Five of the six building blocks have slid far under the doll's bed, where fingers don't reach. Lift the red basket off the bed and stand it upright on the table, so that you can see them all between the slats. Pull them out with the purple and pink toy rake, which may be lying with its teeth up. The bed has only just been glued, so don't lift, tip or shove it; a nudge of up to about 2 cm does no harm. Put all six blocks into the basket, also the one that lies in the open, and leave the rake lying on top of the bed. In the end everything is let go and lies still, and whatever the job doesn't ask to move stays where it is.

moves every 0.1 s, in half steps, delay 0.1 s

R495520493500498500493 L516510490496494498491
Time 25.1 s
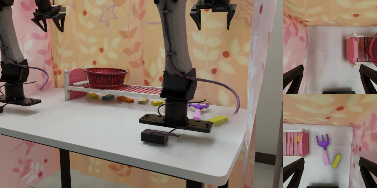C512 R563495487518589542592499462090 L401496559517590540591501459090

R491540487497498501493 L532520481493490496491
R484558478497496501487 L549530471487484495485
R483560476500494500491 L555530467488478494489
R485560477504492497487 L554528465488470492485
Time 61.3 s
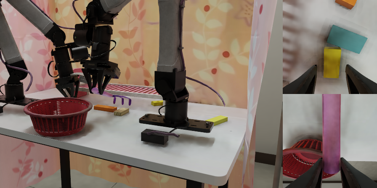C512 R466545454491597479592500461028 L433564507520598499494500400046

R504504502
R502506501
R502506501
R500506500
R500506500
R500506500
R501506498
R501506498
R501506498
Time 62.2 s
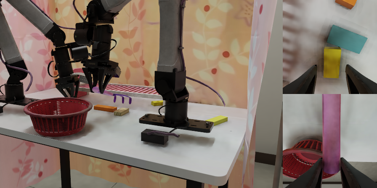C512 R467545454492598480592500461028 L433564507520598499494500400046

R501504498
hold
hold
hold
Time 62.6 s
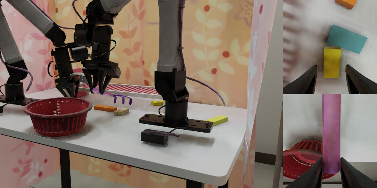C512 R467546454492598479592499461028 L433564507520598499494500400046

R513520518502498496490 L498512499500506500500
R524542537503496495490 L499522497500512500500
R526548540504496493490 L499524497500512500500
R531554549510496494490 L503524499501510498500
R532552557516496495490 L509520500501506494500
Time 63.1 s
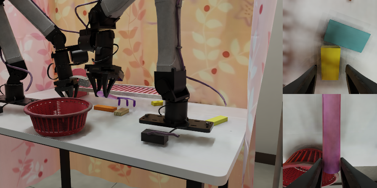C512 R470551460496598480592495460028 L432568507518598498490500400046

R528552559523496494490 L509520500501504494500
R526552558529498492490 L509520500501504494500
R525552557530498490490 L511512501501504494500
R525550560531498491490 L511508501501504494500
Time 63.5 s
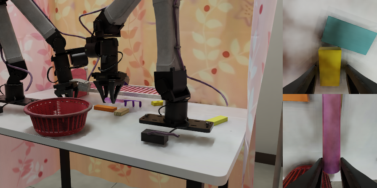C512 R475558467501600490592496460028 L432570507518598498490500400046

R527546566527496491490 L511508501501504494460
R533542568524494492490 L511508501501504494460
R529528580520494497490 L505506498500504496473
R524518589516494499490 L504506497499504497472
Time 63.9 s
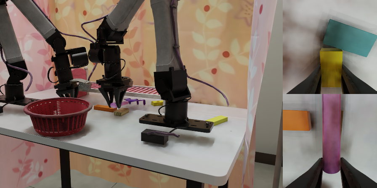C512 R480563477505600501592496460028 L432570507519598499490501401029

R513510567513494500490 L503506499499504497472
R511508566511492501490 L502482496
R518508570511492501490 L502456496
R520510571511494501490 L494430486
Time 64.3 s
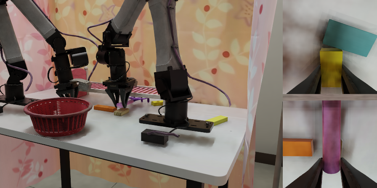C512 R483565486506600503592496461028 L431569507518598498489500401029

R519508568511498501490 L491410478501504494490
R514508556509496500490 L481406470500506496490
R504504540508496502490 L477436475
R520502514508496502490 L464446468496502507490
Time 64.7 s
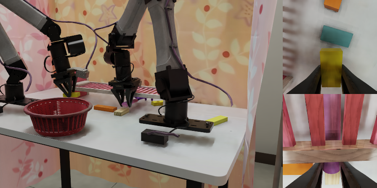C512 R487566495506600505592496461028 L432556504523597499486503401029

R539500490506496501490 L458448458496502507490
R546500481505498503490 L460444459
R559496472 L466436456500500500490
R566496471505496503490 L465438451499500502490
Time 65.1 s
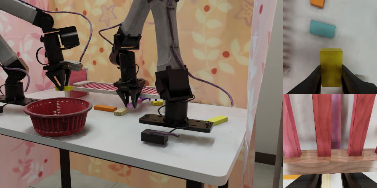C512 R494567492507600505592496461028 L426549497522598497482501402029

R570496468504496505490 L474444437499502502490
R568496467504496506490 L480450434499500502490
R536498451501498507490 L494462432499498502490
R507498434499500506490 L508470432500496500490
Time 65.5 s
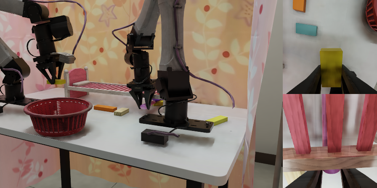C512 R507566485507600504591495459028 L423542484520598494472499404029

R487500446501500507490 L512478459501490498490
R477498439500504504490 L524482458502490496490
R474500433500510504490 L534486452501492494490
R469498415498510504490 L546486432500500491490
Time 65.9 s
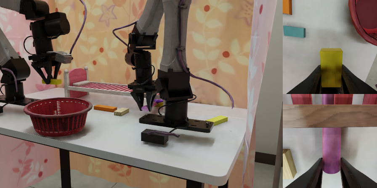C512 R504566476506600504592496462028 L423542475515599495470499405029

R472498409496512503490 L556488425497500489490
R475498413496512503490 L563490425497498487490
R478498415495514502490 L566490424496500487490
R479496418492514503490 L567490422496502487490
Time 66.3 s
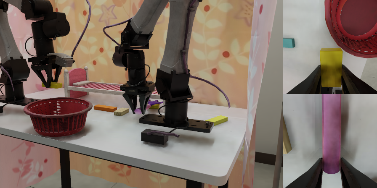C512 R498565463506600504593496462028 L429543463513599495465500406029

R480494420490514502490 L567492422496502487490
R485494425490512502490 L565496421496504487490
R488494427490512502490 L562500422496504487490
R485496423492516503490 L558516431495504488490
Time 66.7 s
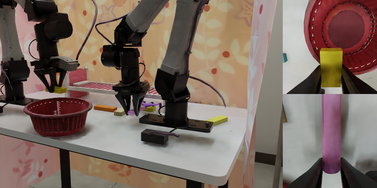C512 R493563453505600501593496462028 L436545452514599494461500408029

R479496418492518503490 L554530438495504488490
R478494419492516503490 L543550455495502488490
R480490429495514502490 L535558466495500488490
R488490453497514501490 L528542481495500488490
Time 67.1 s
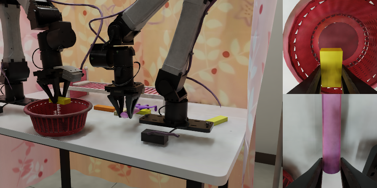C512 R489562442504600499593496462028 L440553444515599493459499409029

R493484483501512503490 L521542490498498490490
R495480504503508504490 L520538492497498489490
R496478512504504505490 L516540495497498492490
R500480513505500503490 L513538496499498493490
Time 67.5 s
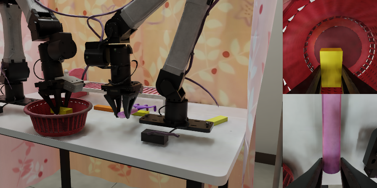C512 R487560440503600499592497460028 L441560444516598492459499409029

R502486510 L516528495499498493490
R504490509 L516522495499500493490
R504492506 L513520497499500493490
R503492508 L512520499499500493490
